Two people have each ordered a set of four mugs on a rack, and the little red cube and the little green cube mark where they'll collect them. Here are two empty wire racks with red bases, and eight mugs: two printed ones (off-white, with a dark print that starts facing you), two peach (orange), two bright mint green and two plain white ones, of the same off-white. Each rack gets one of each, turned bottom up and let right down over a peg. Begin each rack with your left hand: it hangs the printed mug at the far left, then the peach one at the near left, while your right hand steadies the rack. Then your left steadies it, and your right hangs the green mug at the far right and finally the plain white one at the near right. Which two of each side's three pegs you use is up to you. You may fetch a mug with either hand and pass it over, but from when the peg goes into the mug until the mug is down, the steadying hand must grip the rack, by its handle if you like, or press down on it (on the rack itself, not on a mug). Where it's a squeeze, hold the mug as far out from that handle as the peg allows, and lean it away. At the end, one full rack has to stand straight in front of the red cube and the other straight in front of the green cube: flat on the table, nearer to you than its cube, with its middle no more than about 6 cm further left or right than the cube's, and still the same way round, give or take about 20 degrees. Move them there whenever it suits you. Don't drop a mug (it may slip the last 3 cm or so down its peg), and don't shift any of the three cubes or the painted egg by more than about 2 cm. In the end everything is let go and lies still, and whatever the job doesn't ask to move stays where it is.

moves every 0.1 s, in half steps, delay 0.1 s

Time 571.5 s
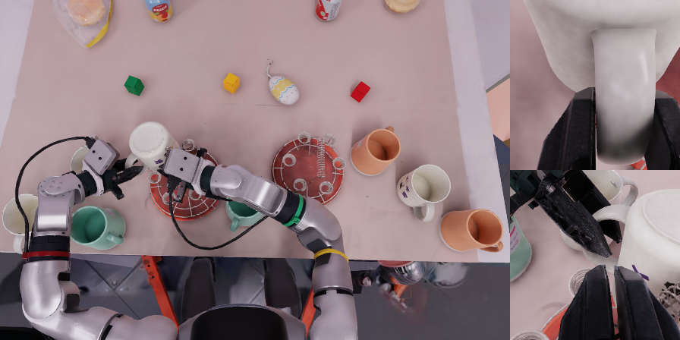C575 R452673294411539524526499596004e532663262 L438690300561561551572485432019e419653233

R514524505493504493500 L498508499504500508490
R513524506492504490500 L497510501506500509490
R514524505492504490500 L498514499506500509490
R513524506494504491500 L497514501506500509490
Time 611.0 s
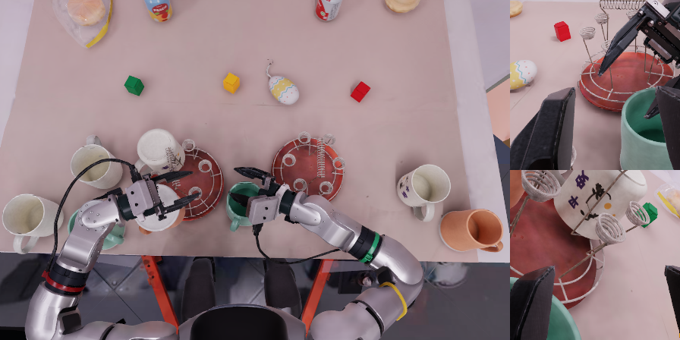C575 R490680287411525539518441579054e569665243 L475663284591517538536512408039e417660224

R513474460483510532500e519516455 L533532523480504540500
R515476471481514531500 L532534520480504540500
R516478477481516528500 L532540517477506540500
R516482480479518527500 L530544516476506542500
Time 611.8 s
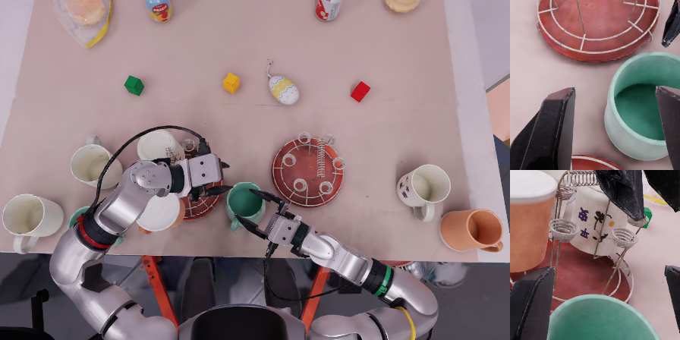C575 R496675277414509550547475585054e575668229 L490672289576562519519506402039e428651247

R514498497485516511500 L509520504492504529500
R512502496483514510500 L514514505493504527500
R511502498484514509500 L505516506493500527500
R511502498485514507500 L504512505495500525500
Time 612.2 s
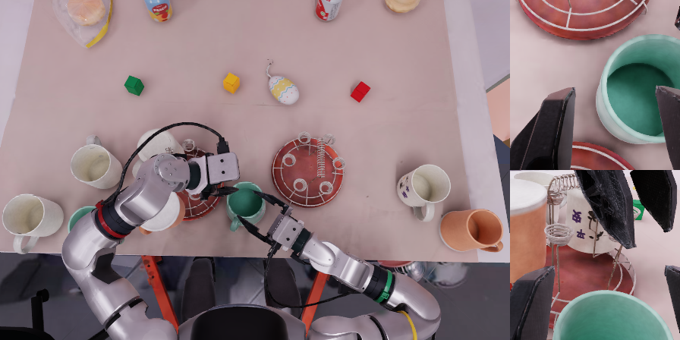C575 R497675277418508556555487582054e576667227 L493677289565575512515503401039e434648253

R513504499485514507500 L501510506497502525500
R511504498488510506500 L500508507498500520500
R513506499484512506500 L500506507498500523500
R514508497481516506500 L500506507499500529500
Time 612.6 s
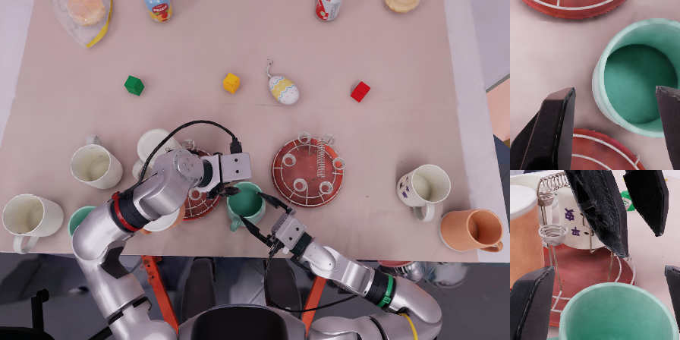C575 R499675276421509561561497579054e576667226 L494680288554584508512502401039e439645256

R514508497481516506500 L497504508501500530500
R508508498489510502500 L494502508502498518500
R506504499 L494496508503496507500
R503504499 L497492508
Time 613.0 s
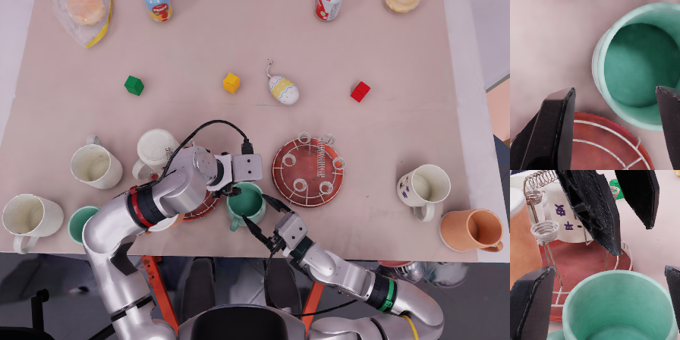C575 R501676276426513566567506574054e577667225 L494681288542590507511502401039e444642259

L500490507
L500490507
L500490507
L501490506
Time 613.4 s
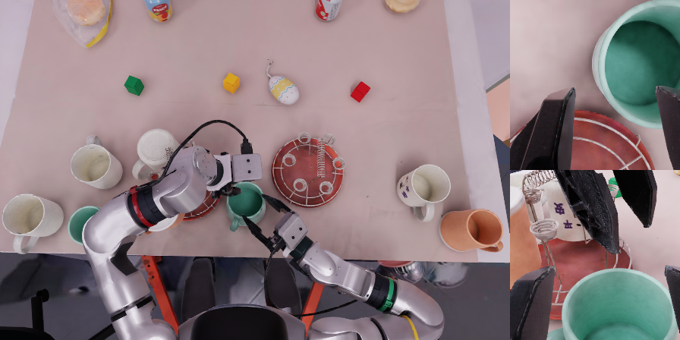C575 R501677276426513566567507574054e577667225 L494682289541591507511502401039e444642259

L499490504
L501494503
hold
hold
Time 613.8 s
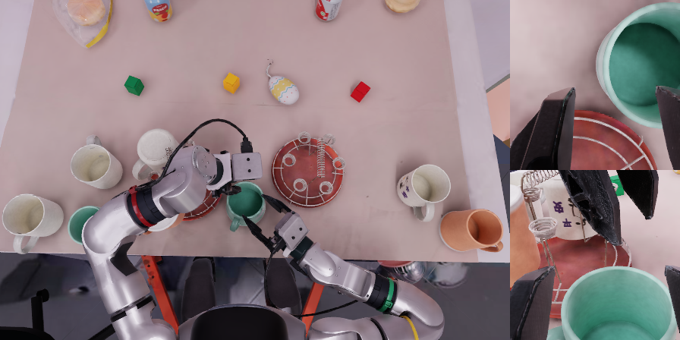C575 R501677276426514566567506574054e577667225 L494681289542591508512503401039e444641259

hold
hold
R509496497499494509500 L504512501498498506500
R518492495496490517500 L509524501498496510500
R529486496495486525500 L513540502497492515500
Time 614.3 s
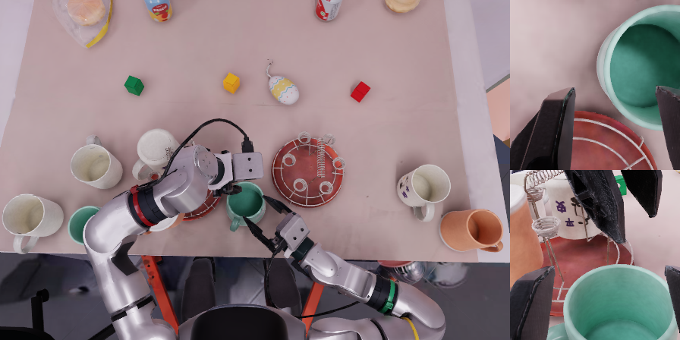C575 R502677275425513565566508575054e577666223 L495681289541591508512503401039e445642259

R534480497493482531500 L512548504497490518500
R536478498493484531500 L509552504498492513500
R532478500495486528500 L505552503497496508500
R527482499496488524500 L503544502
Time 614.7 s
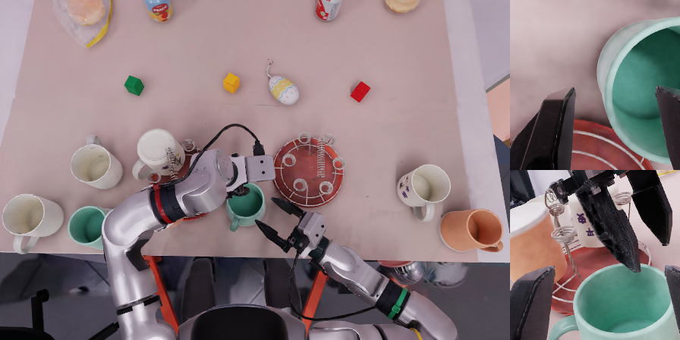C575 R507675274417503556555522580054e579662219 L498688290533594509516504401039e451644261

R518488503497494515500 L503528499
R514494505496498509500 L503524499
R509496504498498506500 L503524499
R510498502497498505500 L504524498
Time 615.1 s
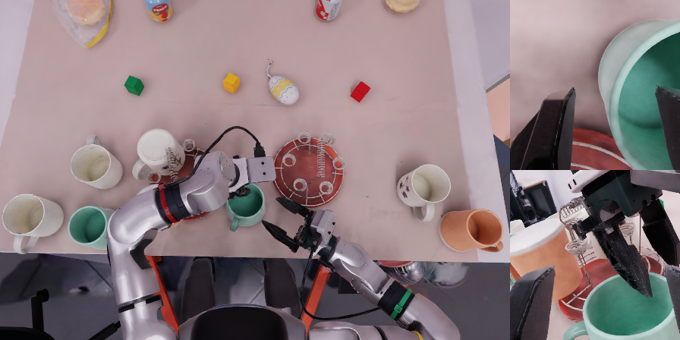C575 R510673273415496552549528583054e580661218 L498693291533594509516504401039e452647262

R508498503 L504522498
R508498503498500503500 L504522498
R508498503499500504500 L504524498
R509498504498500506500 L502522497
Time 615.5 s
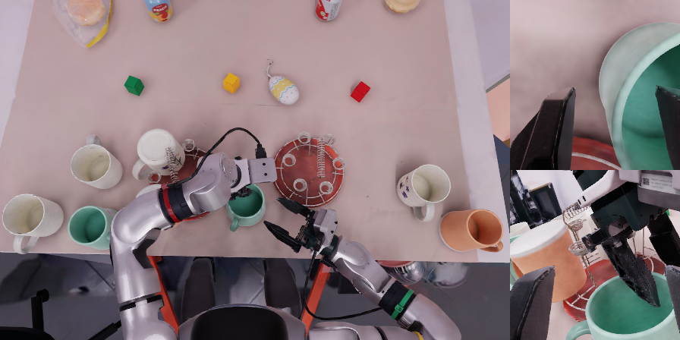C575 R510673273414495551547530583054e580660217 L499695291533594509516504401039e452649262

R508498503 L502516497499500502460
R507498505 L501510496499500502460
R504500505 L501508496499500502476
R504500505 L500508493497502501494
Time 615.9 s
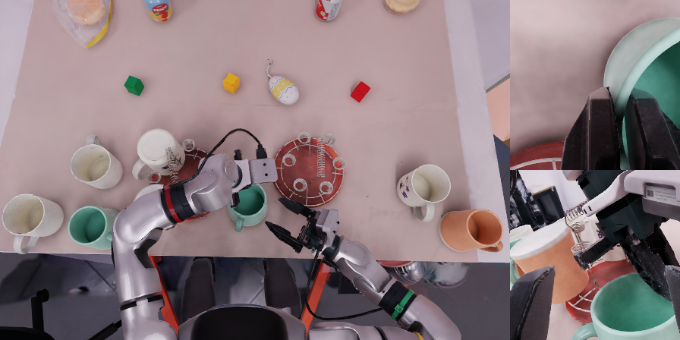C575 R511673273414494550546531583054e580660217 L499697291532594510517505402006e453650262

R504500505 L500508493497502501494
L500508493497502501494
L500508493
L499508494
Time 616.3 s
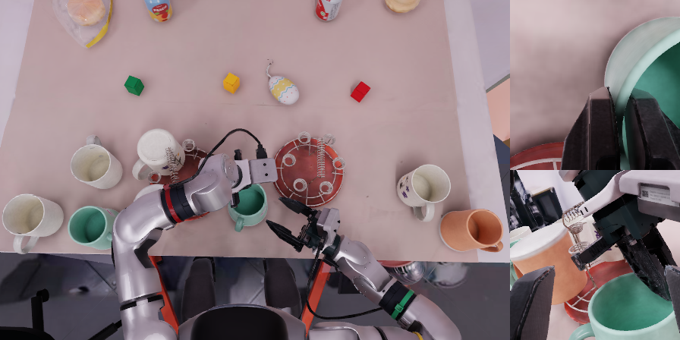C575 R511673274414494551547532583054e580661217 L499697291532594510517505402006e453650262

L499508494
L499508494
L499508494
L499508494
L499508494
L499508494
R504492501509496504500 L501484496496498502494
R509484501519494508500 L502460497
R517482500526492511500 L506432499497500493494
R522484496531490512500 L509414504504504483494
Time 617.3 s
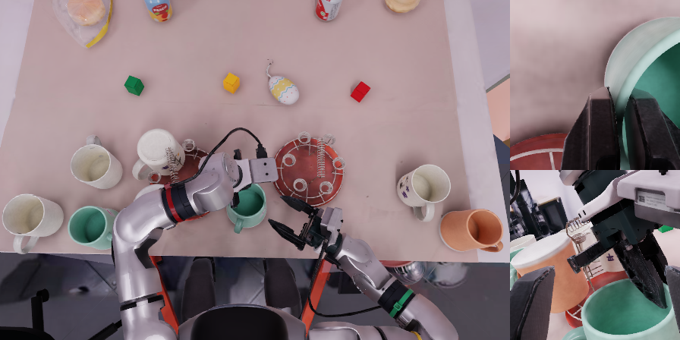C575 R512671274414487548543529585054e579663217 L499694291531595509517503402006e453648262

R521490495528490509500 L508422503505504482494
R537498492521490515500 L510418502511508474494
R552504488515490520500 L512412501515510464494
R563504490497496529500 L512406501520512458494
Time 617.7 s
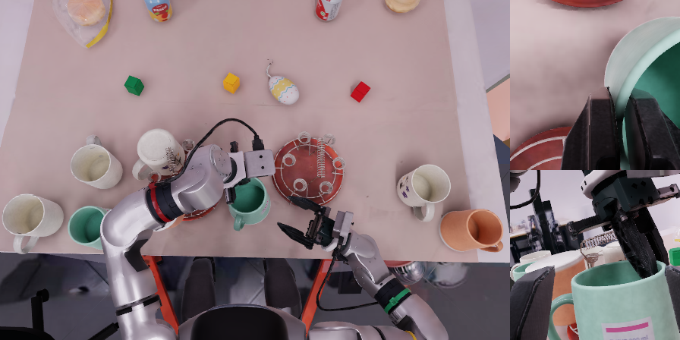C575 R517669272412472539535519592054e578667216 L499682291541591511517504401006e449643261

R562500492483498535500 L513410495521514456494
R552492492473498535500 L516416491524514458494
R543488494469496534500 L517420490527514458494
R532484493467492533500 L519424486527514458494
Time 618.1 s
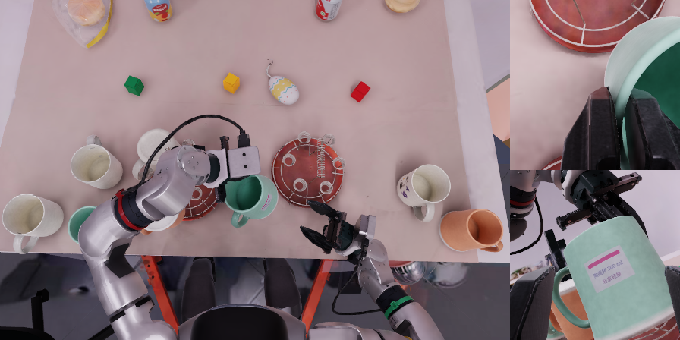C575 R527670271419458542529534590054e577668213 L499670291561577517513511401006e441644257

R526480491469490534500 L517426485528512456494
R520478489470488536500e500496476 L517426485528510456494
R515478489470488536500e498500472 L516426484528510456494
R509474487475484536500 L513422485527510453494
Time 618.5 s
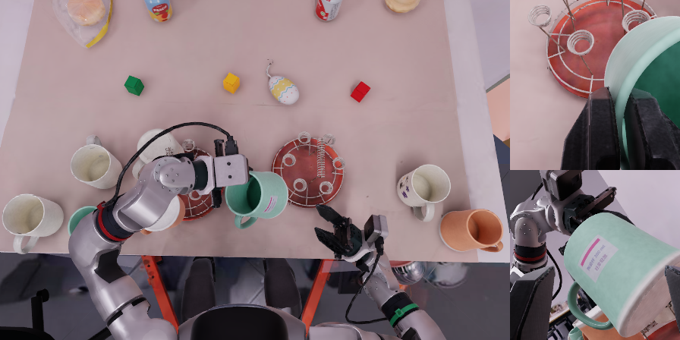C575 R532667269427450547515555582054e578666210 L501661289578558521512520403006e435650253

R502474487478480536500 L509420484527508453494
R492476487481478538500 L506416485529508454494
R485480487484476540500 L501414484529506454494
R462484491490472535500 L497412483527506453494
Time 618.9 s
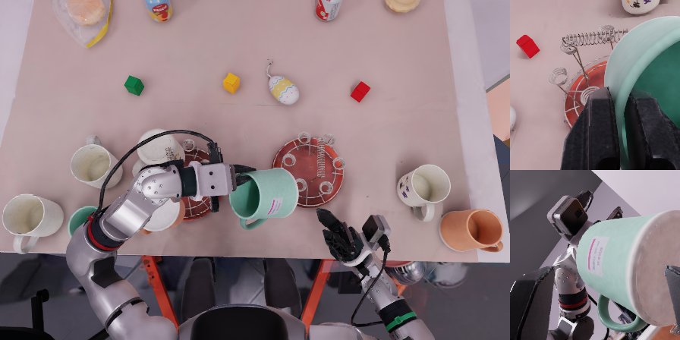C575 R533663267435439547492566575054e576670206 L502652286591535524514528405006e431656250

R444486493496470534500 L493412483526504455494
R456496494496478519500e468550507 L495432487520504468494
R456502494498482510500e466544503 L495446489517504475494
R457502495501486503500 L494458491514502480494
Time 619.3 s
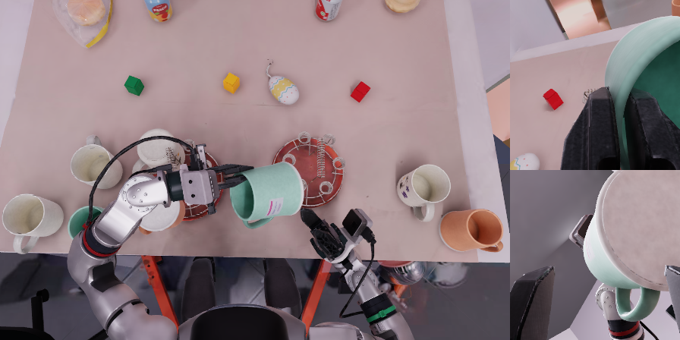C575 R526660267443428539469563572055e570680208 L501642285596513525519534408006e429660247

R457500499502486501500 L494460491513502482494
R461504497502488501500 L494464491510502485494
R465504498502488501500e473528508 L496468492510502485494
R472504498500490500500e472526502 L497472493507502486494
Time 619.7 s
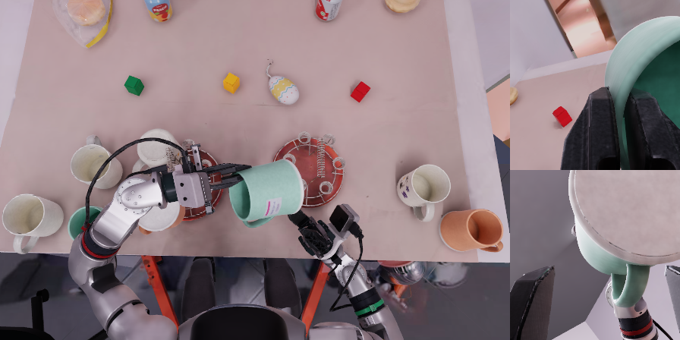C575 R521659267443425534464560571055e567684210 L500639284597506525521536409006e429662246

R477502498500492500500 L497474493508502488494
R478502497501494498500 L497474493507502490494
R478502497500494500500 L497476493507502490494
R476502496500492500500 L497476493505502489494
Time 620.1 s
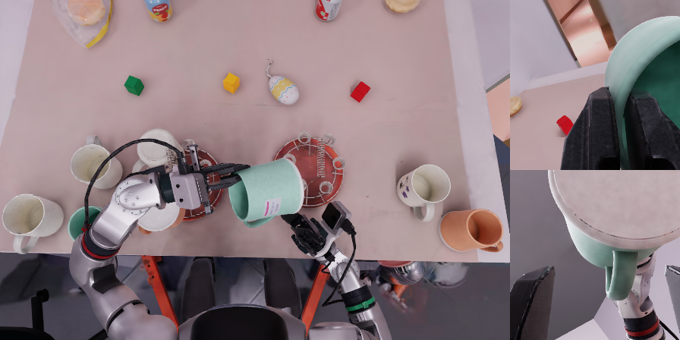C575 R517658268443424531460558571055e562688211 L500637284597501524522537410006e429663246

R481502496500492500500e480514501 L497478493505500489494
R486504495e482512497 L499480494506500492494
R492504497 L499482494505502493494
R492504497 L501484496505502493494
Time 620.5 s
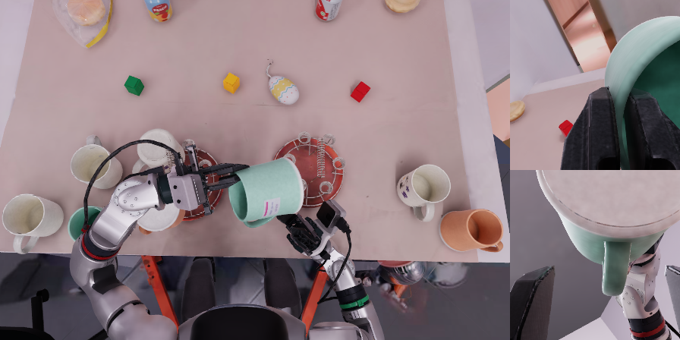C575 R515658268443423529458557570055e560690212 L499636283597499525523537410006e429663246

R492504497 L501484496505502493494
R493502495 L501484496505500493494
R495502497 L498488499
R495500497 L499492497
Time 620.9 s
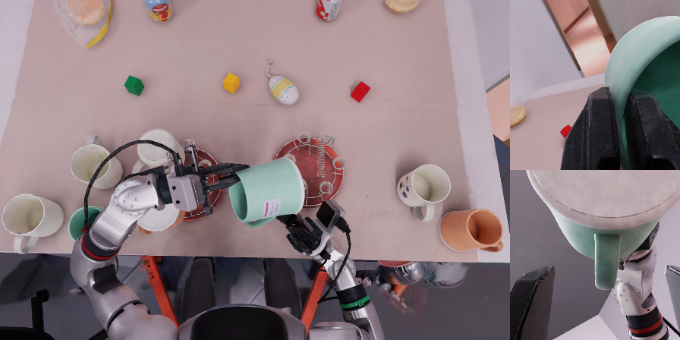C575 R514659268442424529458558570055e560690212 L499635283597496524524538411006e429663246

R497500498 L499496497
hold
hold
hold
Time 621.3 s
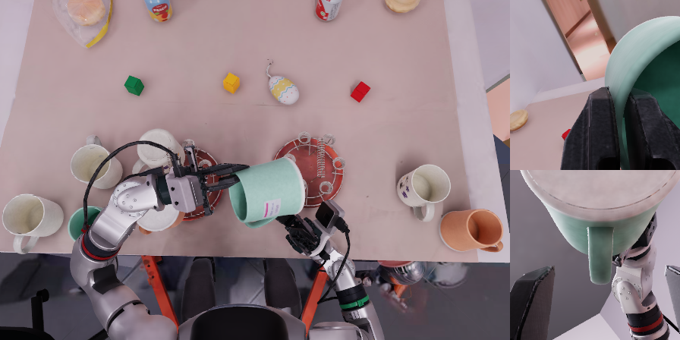C575 R514659267442424529458558569055e560690212 L499634283597495524524538411006e429663246

hold
R486490495497502501500
R474482492494504501500
R462472488493506503500
R455466488493506503500
R449458496494504501500
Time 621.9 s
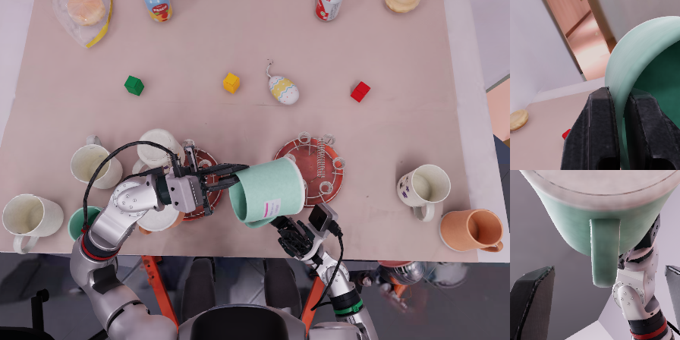C575 R509656266444424533459560568055e556692210 L499634283597495524524538411006e429663246

R449456503e455522515
R467470506500500500460e468516514
R484490501501500498460
R496502499499500497461
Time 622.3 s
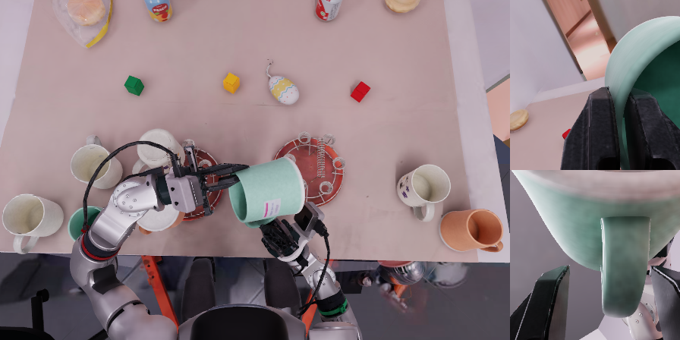C575 R502649266445424534459561568030e550695211 L499634283597495524524538411006e429663246

R498502499498500499480
R499500497500500500486
R498500499500500500486
R498500499500500500486
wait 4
L502500501500500500534
L502500501500500500534
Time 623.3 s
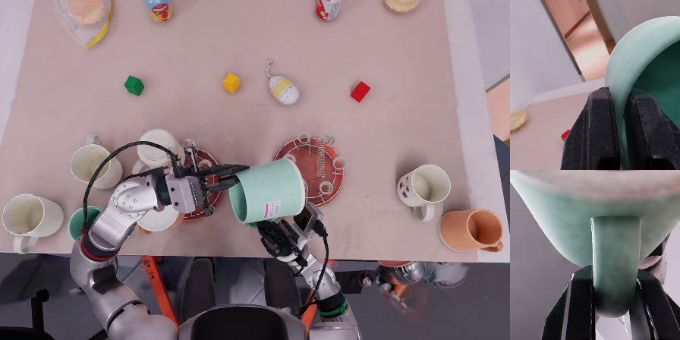C575 R502649266444425535460561568015e550695211 L499634282597495524524538411006e429663246

R501496498 L503506499498502503524
R503494499 L503508499498502503505
R503496499 L503508499
R503496499 L501506498
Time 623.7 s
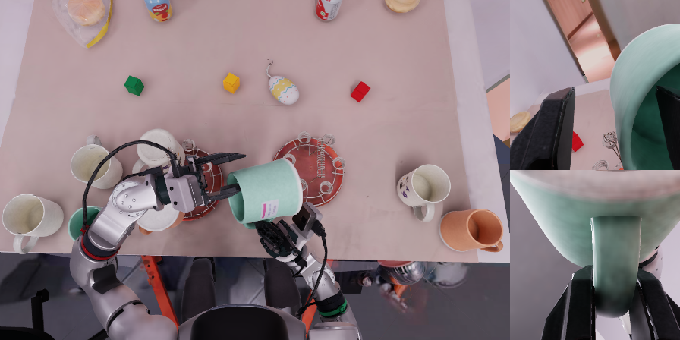C575 R501650266443426536460563567015e550695211 L499633283597494524525539411039e429663246

R503496499
hold
hold
R510502502 L486500495
